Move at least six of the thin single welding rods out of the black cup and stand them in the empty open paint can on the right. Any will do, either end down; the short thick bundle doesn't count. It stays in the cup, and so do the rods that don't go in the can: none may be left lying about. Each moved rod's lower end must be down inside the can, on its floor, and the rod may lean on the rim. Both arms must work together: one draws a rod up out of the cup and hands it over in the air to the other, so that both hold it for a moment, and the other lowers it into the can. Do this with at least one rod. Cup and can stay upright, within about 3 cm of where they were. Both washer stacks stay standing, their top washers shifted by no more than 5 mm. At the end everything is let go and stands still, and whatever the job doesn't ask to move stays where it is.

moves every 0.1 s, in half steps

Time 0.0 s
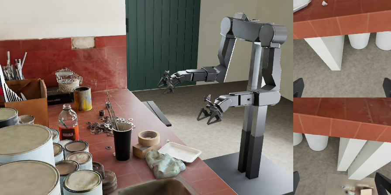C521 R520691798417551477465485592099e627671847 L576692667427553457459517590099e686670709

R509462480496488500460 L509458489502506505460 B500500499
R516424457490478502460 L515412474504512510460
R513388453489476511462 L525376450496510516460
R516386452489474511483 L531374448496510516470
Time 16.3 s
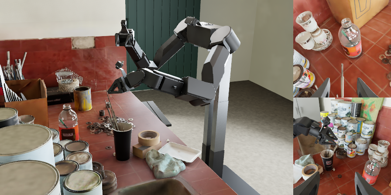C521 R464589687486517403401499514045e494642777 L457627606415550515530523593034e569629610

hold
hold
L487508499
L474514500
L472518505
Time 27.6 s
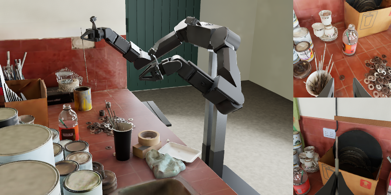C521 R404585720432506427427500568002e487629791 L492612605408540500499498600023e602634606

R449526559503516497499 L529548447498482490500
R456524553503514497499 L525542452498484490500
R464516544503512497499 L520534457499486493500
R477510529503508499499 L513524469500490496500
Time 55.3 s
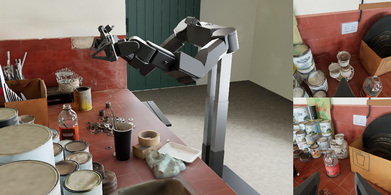C521 R424599713456512411411510545045e495641792 L444580580404527498497498600000e555601606

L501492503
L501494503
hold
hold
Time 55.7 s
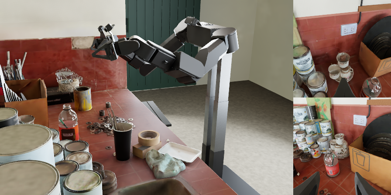C521 R424599713456512411411510545045e495641792 L444579580404527498498498600000e555601606

hold
hold
R513496490500496500500 L521518502502500496524
R528494479501492503500 L541536506500500494524
R539488473500490504500 L554552501498500495518
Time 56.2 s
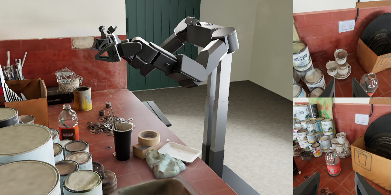C521 R426599711458513410410509543045e495641792 L448583582404529500499497600022e558607606

R542486472501490503500 L555550497498500495500
R542490472501490503500 L554540501496500494500
R542490472501490503500 L554536505
R541492474501490503500 L555540503497500497500
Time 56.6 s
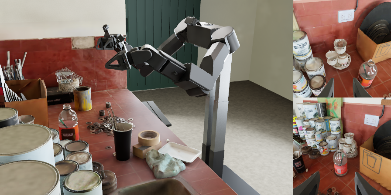C521 R434597706464514408408506538045e495641790 L458592583405532500499498600023e567616605

R541492474501490503500 L555548503497500492500
R541494474501490503500 L555542503496498494500
R542492472501490503500 L555540503498500495500
R542492472501490503500 L554544505498500495500
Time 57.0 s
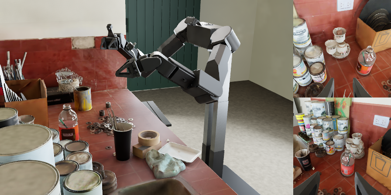C521 R441596701469515406405504532045e495642787 L469601584406535500499498600023e578624604

R541490474501490503500 L554544501496498494500
R541490474499490502500 L554544505499500493500
R541488474499490502500 L555542503499500493500
R543490475501490503500 L556542502496500494500
